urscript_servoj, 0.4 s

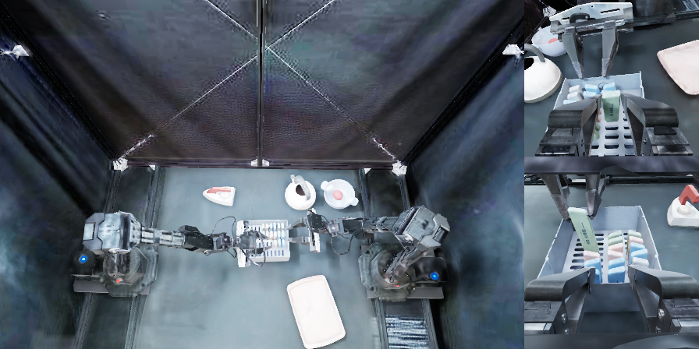R joints -38 3 61 -50 -51 22, 115 -105 91, -3 92 -38, 100 3 -2, 33. L joints 8 10 39 -3 -23 12, 73 -29 117, 13 -89 -44, -99 -7 -16, 19. Camera -211 -2 1252, 44 0 -90, 1 -100 1
servoj([-0.6661, 0.0579, 1.0727, -0.8778, -0.8886, 0.3791]) # right
rq_move(119) # right
servoj([0.1474, 0.1758, 0.6746, -0.0463, -0.3968, 0.2095]) # left
rq_move(174) # left

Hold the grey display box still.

servoj([-0.6614, 0.0697, 1.0723, -0.8872, -0.8740, 0.3683]) # right
rq_move(116) # right
servoj([0.1556, 0.2291, 0.6461, -0.0286, -0.4032, 0.1985]) # left
rq_move(255) # left
